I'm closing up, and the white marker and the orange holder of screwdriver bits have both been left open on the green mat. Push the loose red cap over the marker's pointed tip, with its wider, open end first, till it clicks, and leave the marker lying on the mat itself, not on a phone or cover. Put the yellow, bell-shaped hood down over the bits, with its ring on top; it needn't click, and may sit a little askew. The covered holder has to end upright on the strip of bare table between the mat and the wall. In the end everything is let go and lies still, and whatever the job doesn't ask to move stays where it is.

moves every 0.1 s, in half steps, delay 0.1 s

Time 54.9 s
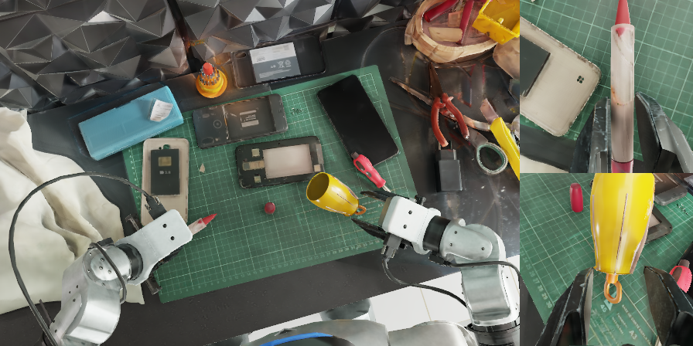C580 R534691274425555536533484593016e579667212 L468698260542587527555500416015e432657208

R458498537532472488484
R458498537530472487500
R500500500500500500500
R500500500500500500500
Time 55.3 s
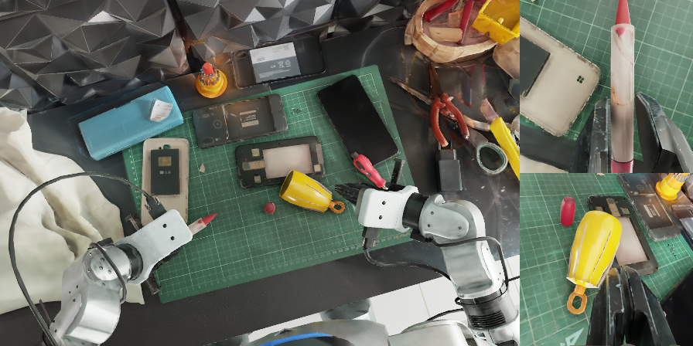C580 R528690279423554534519468593000e579669219 L468698260542587527555500416015e432657208

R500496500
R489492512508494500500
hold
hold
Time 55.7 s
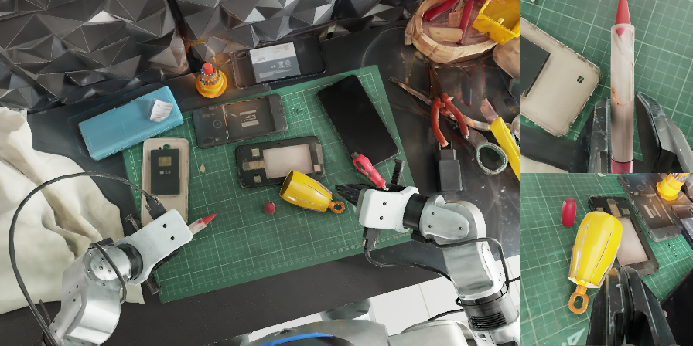C580 R528690278422553534520470593000e579669219 L468698260542587527555500416015e432657208

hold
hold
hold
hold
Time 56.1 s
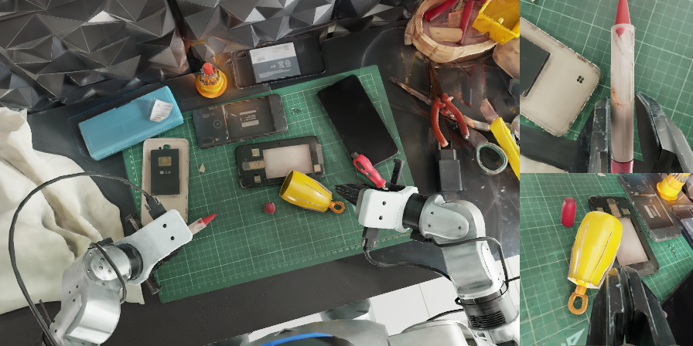C580 R528690279422553534519469593000e579669219 L468698260542587527555500416015e432657208

hold
R490500498497506514540
R479500495491512529540
R483500496492512525540
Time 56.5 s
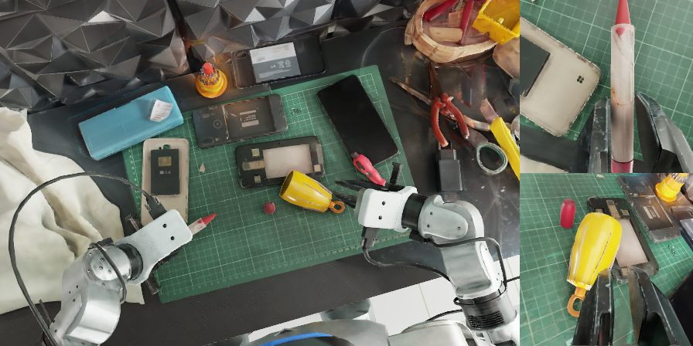C580 R527690279420549536524472593030e578671218 L468698260542587527555500416015e432657208

R481500493490510524539
R481500493492510523526
R479500493491510527512
R487498495494506517500
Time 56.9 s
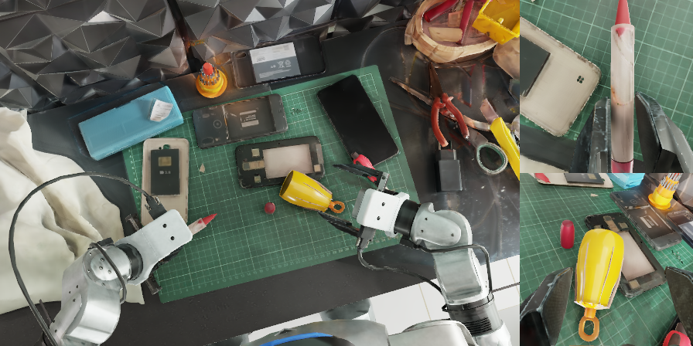C580 R524690278417539539534480592069e574673215 L468698260542587527555500416015e432657208

R487498495494506517500
R487498493492506516500
R484498492491508520500
R484498492493508521500
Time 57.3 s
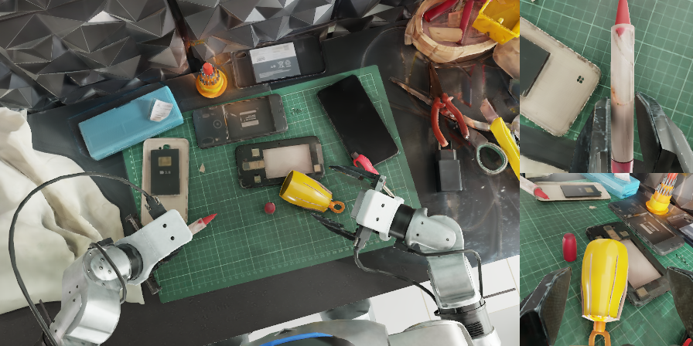C580 R522690278415534541539486591069e572674213 L468698260542587527555500416015e432657208

R487498495494506517500
R491498496496502509500
R495498497497500505500
R495498497
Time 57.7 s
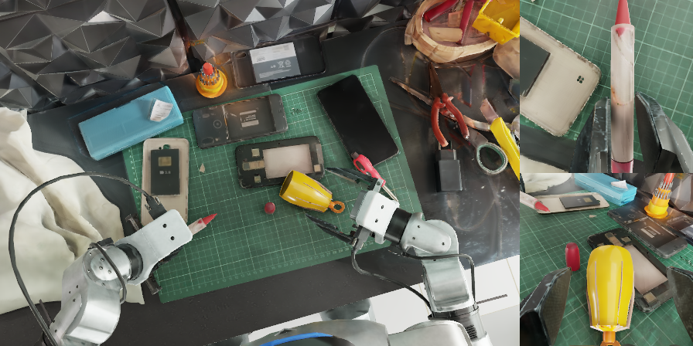C580 R521690277415530543542491590069e570675212 L468698260542587527555500416015e432657208

R495498497
R497498497
R497498497
hold
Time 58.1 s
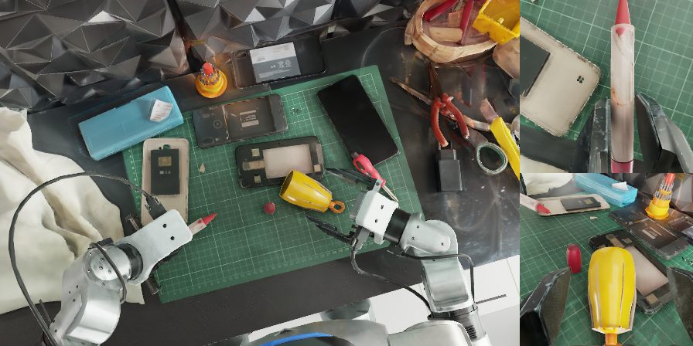C580 R520690277414529542542492590069e570675212 L468698260542587527555500416015e432657208

hold
hold
hold
R490514506495502488500
R483530510489502477500
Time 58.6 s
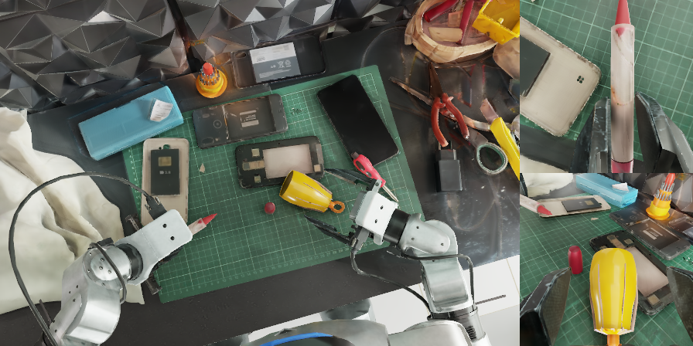C580 R519690277414529543543493590069e570675213 L468698260542587527555500416015e432657208

R478542515486502465500
R478548515485502463500
R482544512486504467500
R487538509489504470500
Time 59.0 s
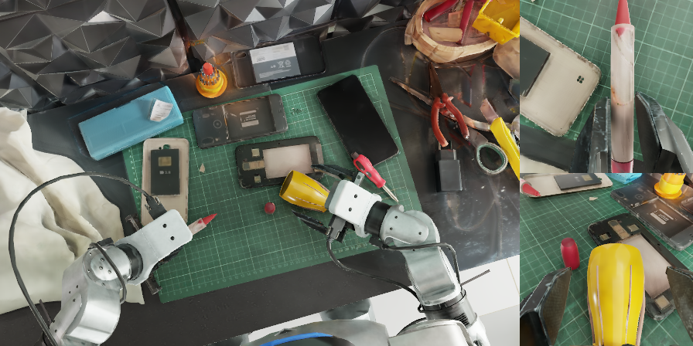C580 R515696280422548540542493591069e570677219 L468698260542587527555500416015e432657208

R492528506491502477500
R496520507494500482500
R499514506497502489500
R500510506500502492500
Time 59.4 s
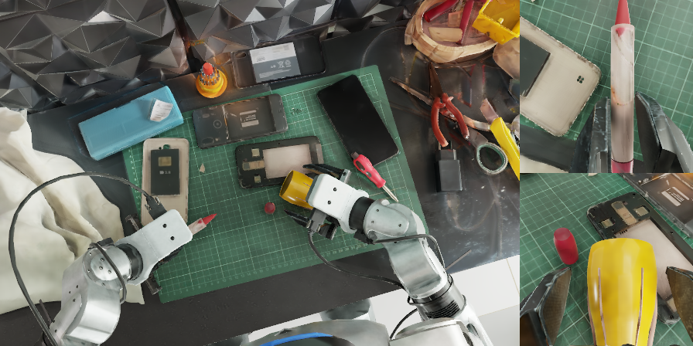C580 R513701280427557537542494591069e569678224 L468698260542587527555500416015e432657208

R503504505501500494494
R500500506503500497494
R502500507503500497487
R502500507503500497487
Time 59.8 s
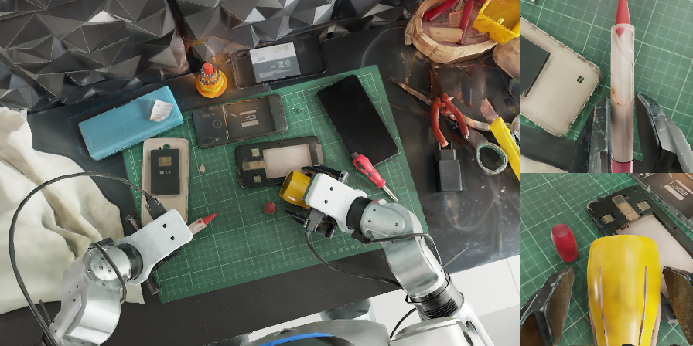C580 R513701280428559537542494591060e569678224 L468698260542587527555500416015e432657208

R502498507503500497487
R503500503502500499487
R501500502500500498487
R500500500500500498487
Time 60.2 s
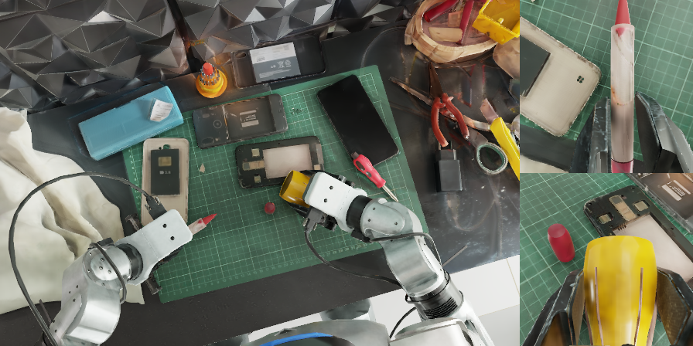C580 R513701281429559538542493590044e569678225 L468698260542587527555500416015e432657208

R502500500500500500487
R500500500500500500494
R500500500500500500494
R500484500504500507494
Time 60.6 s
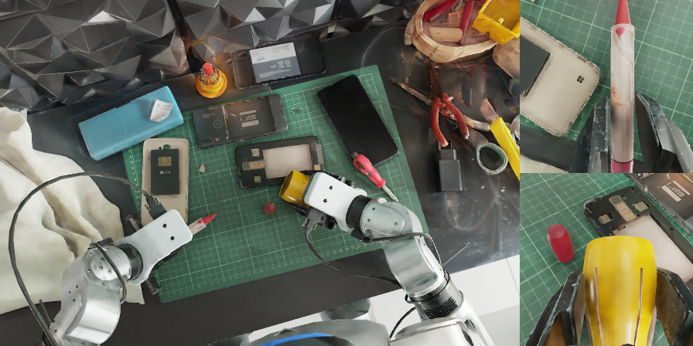C580 R513701281429559538542492590044e569678224 L468698260542587527555500416015e432657208

R500466500507498514504
R498452501509498521500
R494446500511498523500
R496464499506498516500
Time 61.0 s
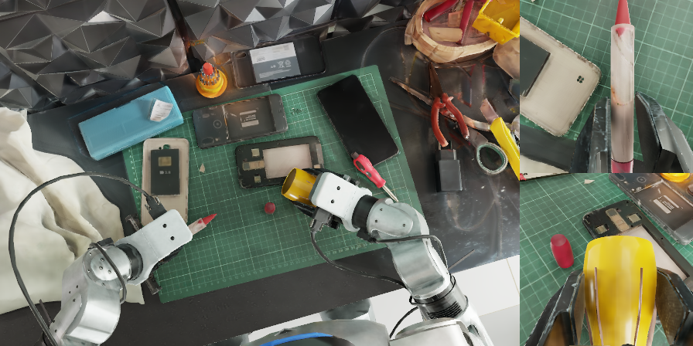C580 R514695281424552540543492590044e569678223 L468698260542587527555500416015e432657208

R496480499504498509500
R496492499
R496496499
R499496498
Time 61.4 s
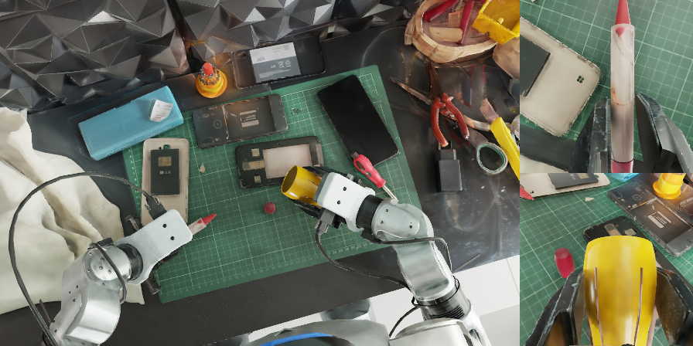C580 R514693281423548541542491590044e569678222 L468698260542587527555500416015e432657208

R499498498
hold
hold
hold
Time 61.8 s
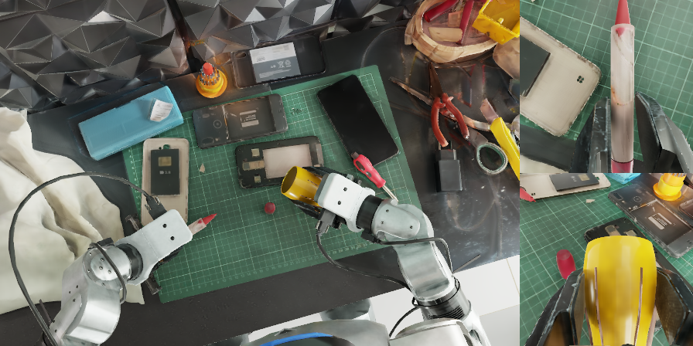C580 R513693281422548541542492590044e569678223 L468698260542587527555500416015e432657208

hold
R487496511512492495500
R476494523524482488500
R467494531532476481500
R467496531534476480500
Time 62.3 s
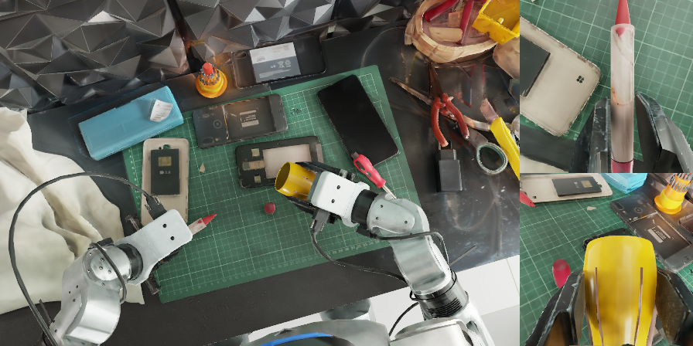C580 R510691284421547539533480592044e569678227 L468698260542587527555500416015e432657208

R467496531534476480500
R467496531534476480500
R469496531534476480500
R470496529534476480500
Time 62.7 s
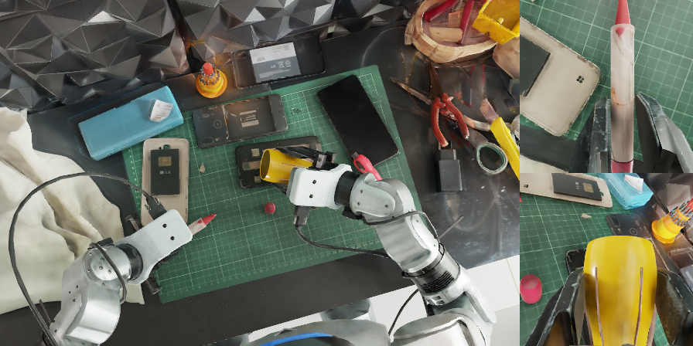C580 R503690289420547536516459590044e569677237 L468698260542587527555500416015e432657208

R470496529535476478500
R469494531535478478500
R471494532537478476500
R473494532537478476500
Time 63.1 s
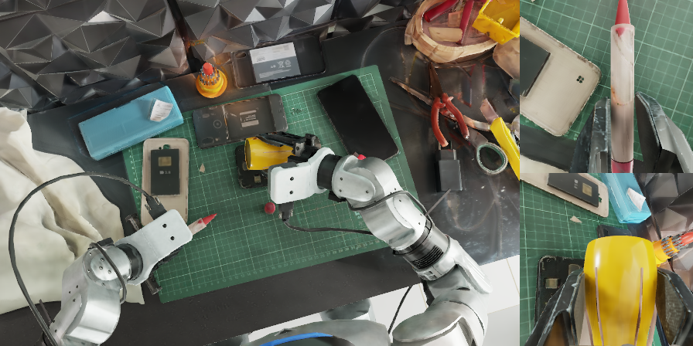C580 R497688293420549534497441580044e567674246 L468698260542587527555500416015e432657208

R473492532537478476500
R473490532536480478500
R475490533537480476500
R475490533537480476500
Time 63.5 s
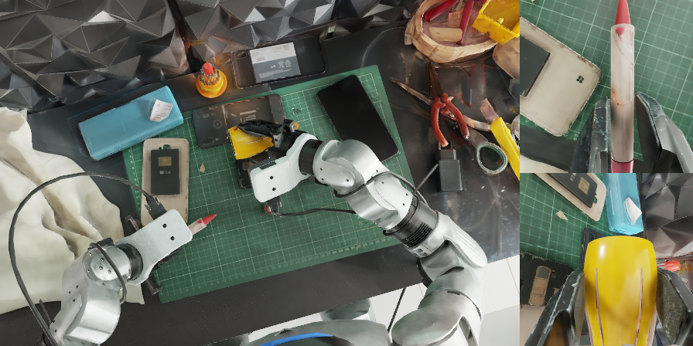C580 R492687298421552533479427565044e564671254 L468698260542587527555500416015e432657208

R477488535537480476500
R477486535537482476500
R478486536537482476500
R478484536537482476500
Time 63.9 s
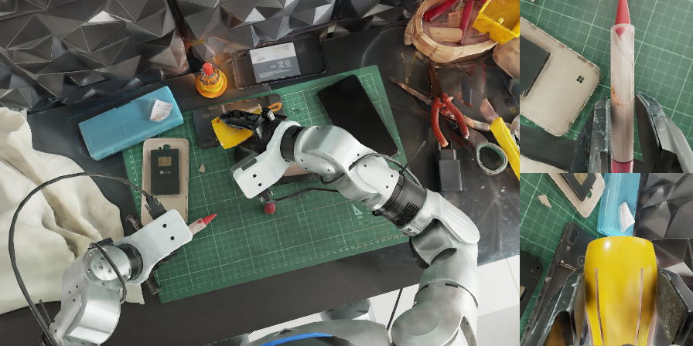C580 R486685302424555534461419544044e560667261 L468698260542587527555500416015e432657208

R478484536537482476500
R480480536537482476500
R480480536537482476500
R478478536537482476500
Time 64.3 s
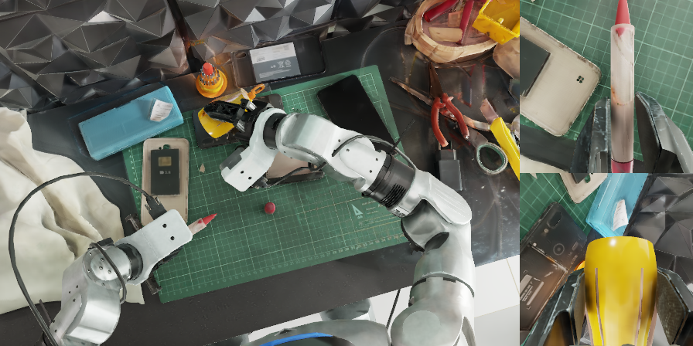C580 R482684306428559535444420521044e556661267 L468698260542587527555500416015e432657208

R480478536537484476500
R480476536537482476500
R482476537537484476500
R482476537537484476500
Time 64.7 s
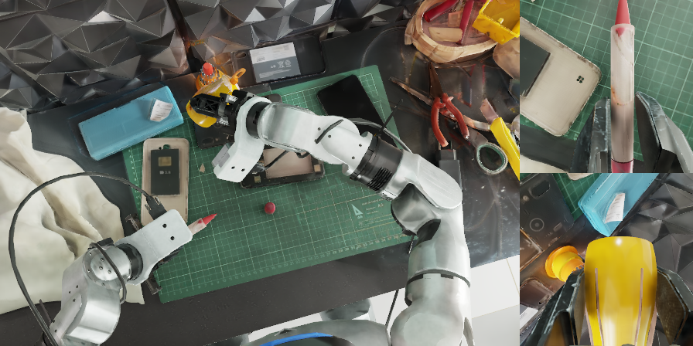C580 R479682310432563538431427497044e551656271 L468698260542587527555500416015e432657208

R485476535537484476500
R486474538537484474500
R490474539536484474500
R490476539536486474500
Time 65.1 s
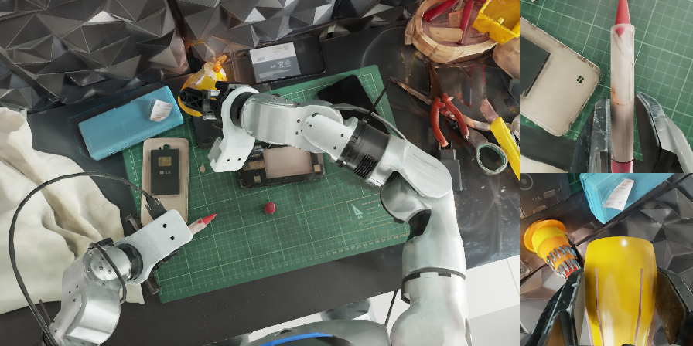C580 R476680314437565543422442475044e546650274 L468698260542587527555500416015e432657208

R494478540534486472500
R496478540534486472500
R502480542535488470500
R506482543533488469500
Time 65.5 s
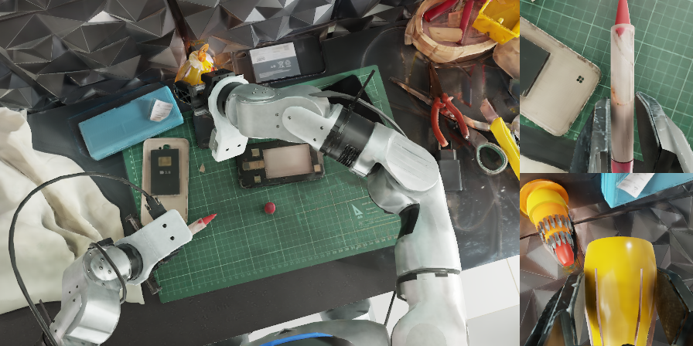C580 R475679318445568548417463457044e541644276 L468698260542587527555500416015e432657208

R508484543533490469500
R512486542530492473500
R511486536524496479500
R511482532519498484500
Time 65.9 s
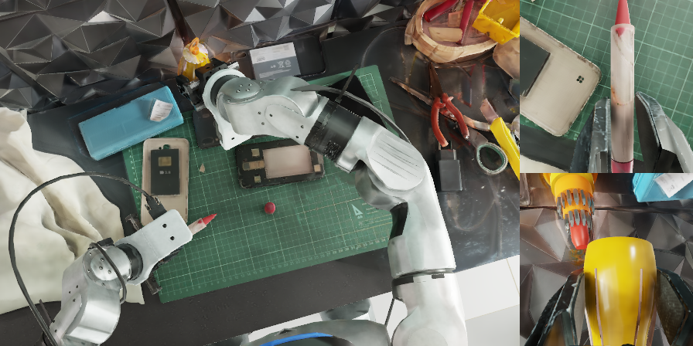C580 R476681322453570554416485447044e536640276 L468698260542587527555500416015e432657208

R509480529516498487500
R509480529515500489500
R509482529515500489500
R507480529515500489500
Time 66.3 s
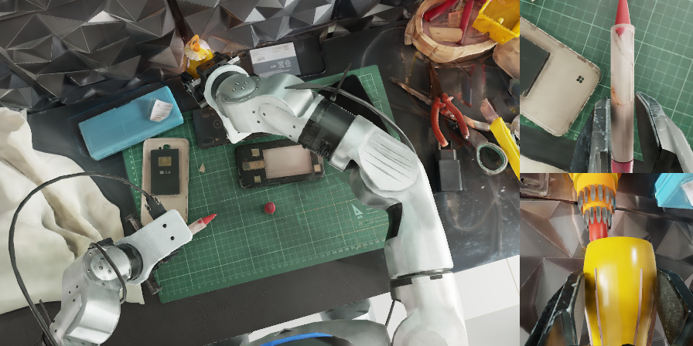C580 R478682325458571556417494445044e534639276 L468698260542587527555500416015e432657208

R508478527515500491500
R505478522512500495500
R501476519509502498500
R499472518508502502500
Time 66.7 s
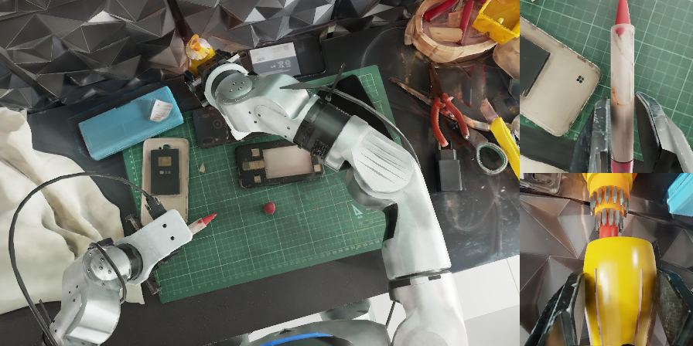C580 R479683326460571558418500443044e533639275 L468698260542587527555500416015e432657208

R499472518508502502500
R500472516508502502500
R503472519510504502500
R501480513506504501500
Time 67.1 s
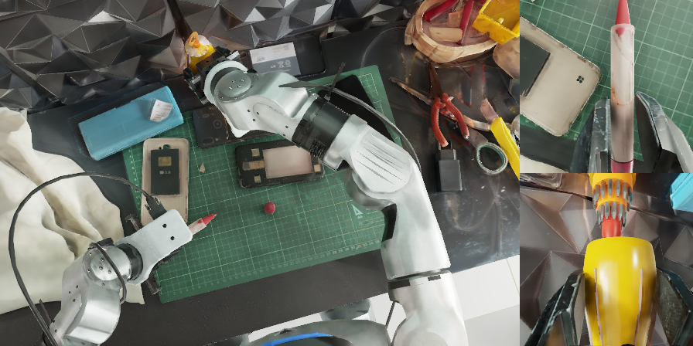C580 R479681327460570559418501443044e533638275 L468698260542587527555500416015e432657208

R499486510
R499492506
hold
hold
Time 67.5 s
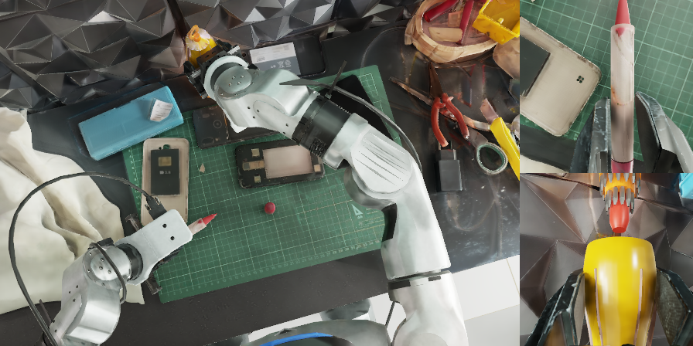C580 R479679328461569561417502444044e533638275 L468698260542587527555500416015e432657208

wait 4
R502522499
R505542497
R507550498
R505546497
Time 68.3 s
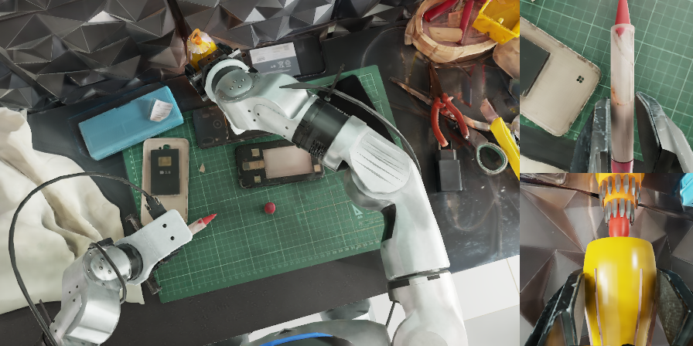C580 R479685328461569561417501445044e533640275 L468698260542587527555500416015e432657208

R502538499
R504530501
R506526501
R504524501
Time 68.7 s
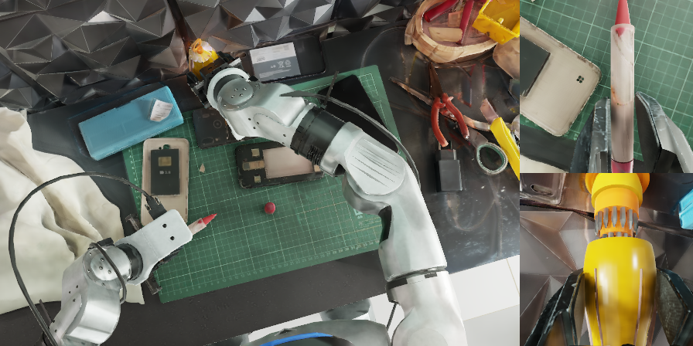C580 R479689328460569561417501444044e532643275 L468698260542587527555500416015e432657208

R504524499
R504522499
R506520500
R506520500
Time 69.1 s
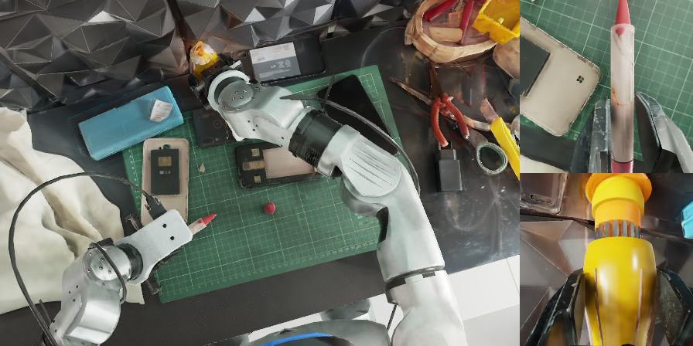C580 R479691328460568561417501444044e532644274 L468698260542587527555500416015e432657208

R504520499
R504518499
R504514499
R505510497
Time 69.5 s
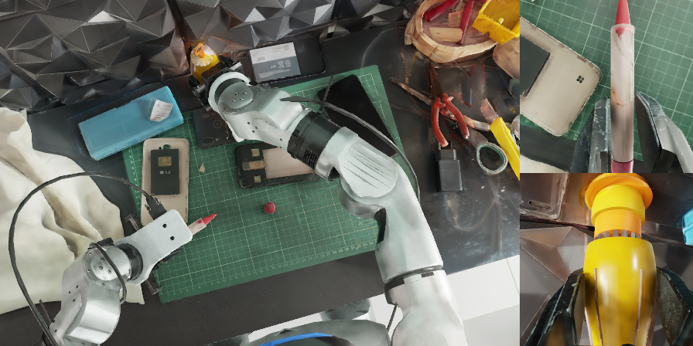C580 R479693328460568561417501444044e531645274 L468698260542587527555500416015e432657208

R505510497
R505510497
R506510500
R504506499
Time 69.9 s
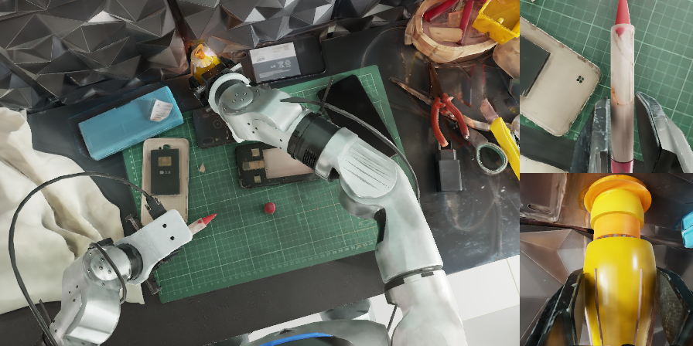C580 R479693327460569561417501444044e531645274 L468698260542587527555500416015e432657208

R504504501
hold
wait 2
R502508499
R502516499
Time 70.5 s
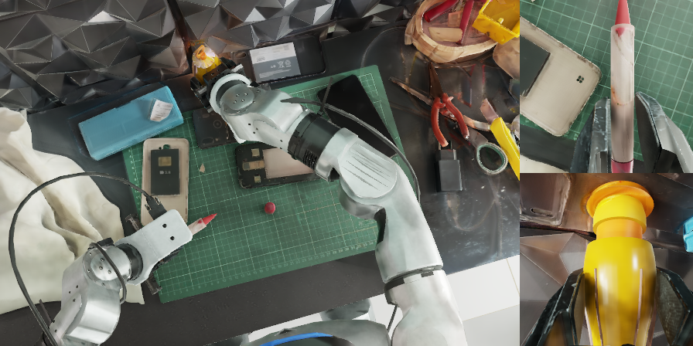C580 R480694328461569561417502445044e531646274 L468698260542587527555500416015e432657208

R502514499
R500512500
R499512498
R498510500
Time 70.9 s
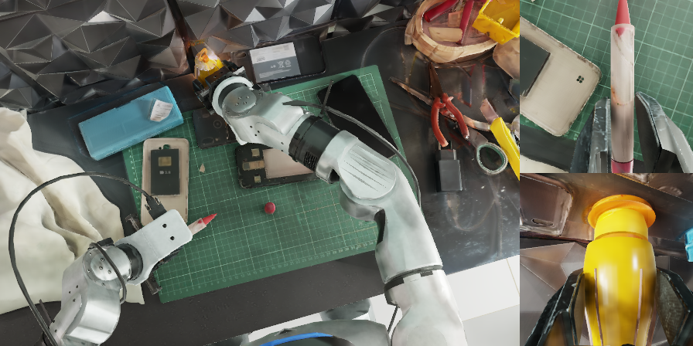C580 R480697327461569561417501445044e532647273 L468698260542587527555500416015e432657208

R499510498
R499512498
R497510495
R501512496
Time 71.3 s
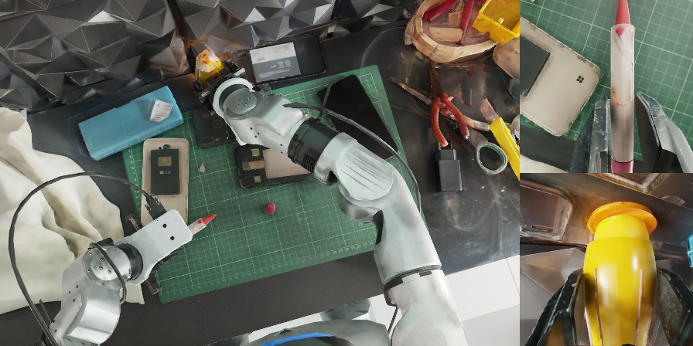C580 R480698328460568562417501445044e531648273 L468698260542587527555500416015e432657208

R502514492
R502514492
R502514492
R502512492
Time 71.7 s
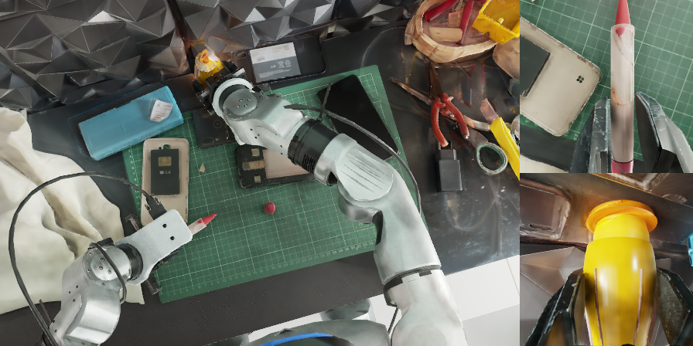C580 R480698328460567562417501445044e531648273 L468698260542587527555500416015e432657208

R502512490
R501514490
R502512490
R503510495
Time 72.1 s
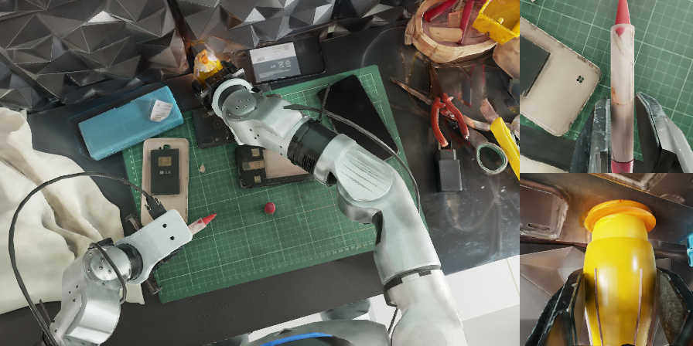C580 R479698328460567562417501445044e531648273 L468698260542587527555500416015e432657208

R501510494
R505510495
R503508495
R501508494
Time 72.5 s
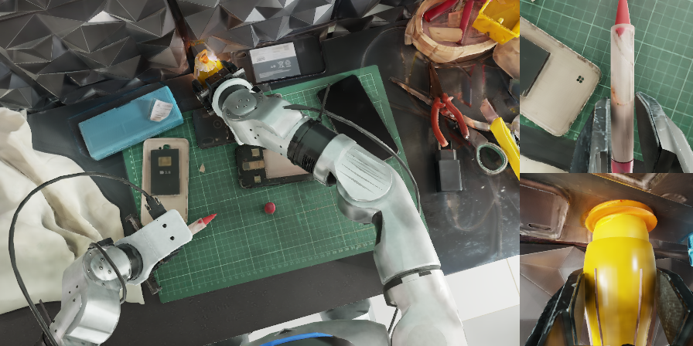C580 R479698328460567562417501445044e531648273 L468698260542587527555500416015e432657208

R503508495
R503508497
R503508495
R503508497
R503508495
R505508497
R503508495
R503508497
R503500495
R503492495
R502496492
R499500496
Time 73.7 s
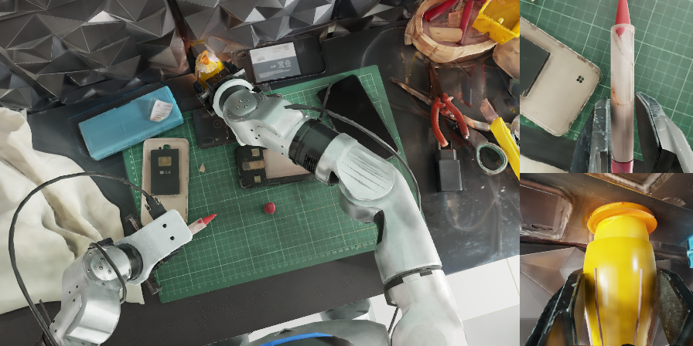C580 R480698327461568562417503444044e532648273 L468698260542587527555500416015e432657208

R498502500
R500504500
R500508498
R500510498
